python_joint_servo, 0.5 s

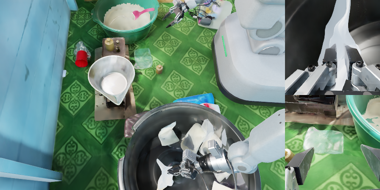R joints -41 25 -52 119 61 2 42, 381 -165 227, 73 24 -64, 31 -95 0, 72. L joints 20 -8 88 -67 -68 -34 -13, 365 689 180, 78 16 -60, -20 -85 -48, 11. Camera 483 774 1015, 2 -47 -88, -100 -5 1
right.servo_j([-0.711, 0.445, -0.915, 2.070, 1.069, 0.027, 0.729])
right.gripper.move(0.072)
left.servo_j([0.344, -0.147, 1.543, -1.178, -1.180, -0.598, -0.232])
left.gripper.move(0.011)

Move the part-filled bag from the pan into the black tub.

left.servo_j([0.378, -0.203, 1.553, -1.112, -1.216, -0.631, -0.239])
left.gripper.move(0.000)
